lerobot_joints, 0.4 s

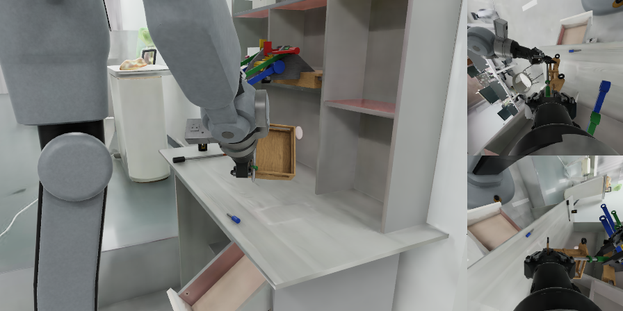R joints 39 12 -125 118 -35 6 6, 362 -182 139, 43 66 -62, 30 54 78, 6. L joints 134 67 -82 -125 10 28 22, 410 -125 282, 45 -59 -67, 14 79 -60, 27. Camera 25 -881 410, 38 88 -28, 92 -40 0
{"right_j1.pos": 39.4, "right_j2.pos": 12.0, "right_j3.pos": -124.7, "right_j4.pos": 118.0, "right_j5.pos": -34.9, "right_j6.pos": 6.5, "right_j7.pos": 5.8, "right_grip.pos": 6, "left_j1.pos": 133.9, "left_j2.pos": 67.1, "left_j3.pos": -81.8, "left_j4.pos": -124.6, "left_j5.pos": 9.7, "left_j6.pos": 28.0, "left_j7.pos": 21.6, "left_grip.pos": 26}

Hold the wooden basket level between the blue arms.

{"right_j1.pos": 39.4, "right_j2.pos": 12.0, "right_j3.pos": -124.7, "right_j4.pos": 118.1, "right_j5.pos": -35.0, "right_j6.pos": 6.4, "right_j7.pos": 5.8, "right_grip.pos": 0, "left_j1.pos": 134.4, "left_j2.pos": 67.8, "left_j3.pos": -82.0, "left_j4.pos": -123.9, "left_j5.pos": 9.7, "left_j6.pos": 28.0, "left_j7.pos": 21.6, "left_grip.pos": 0}
